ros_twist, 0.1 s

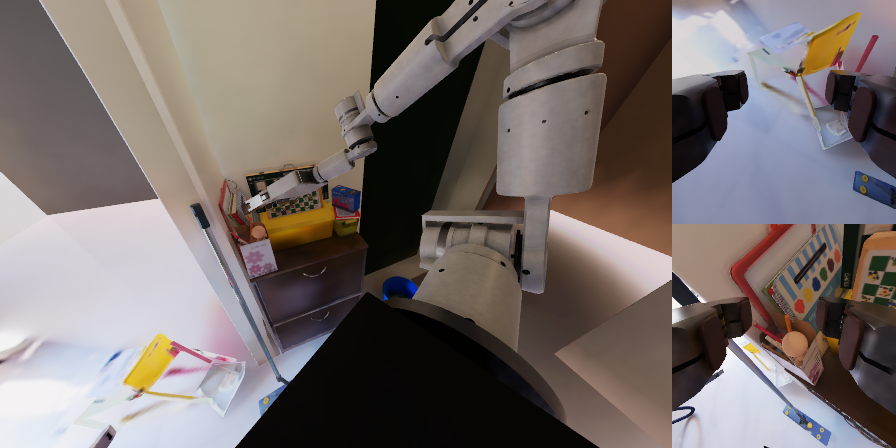R 653 -304 318, 79 34 -51, 17 -92 -36, 87. L 667 430 -233, 74 0 -67, 2 -100 2, 102. Base. Head -50 36. Camera 33 -46 670, 54 -61 -58, -75 -66 -1

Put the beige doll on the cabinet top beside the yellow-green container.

right_twist: {linear: {x: -0.013, y: 0.025, z: -0.003}, angular: {x: 0.15, y: 0.09, z: -0.21}}
right_gripper: {position: 0.087}
left_twist: {linear: {x: 0.000, y: 0.000, z: 0.000}, angular: {x: 0.00, y: 0.00, z: 0.00}}
left_gripper: {position: 0.102}
cmd_vel: {linear: {x: 0.000, y: 0.000}, angular: {z: 0.00}}
head: {pan: 0.00, tilt: 0.00}
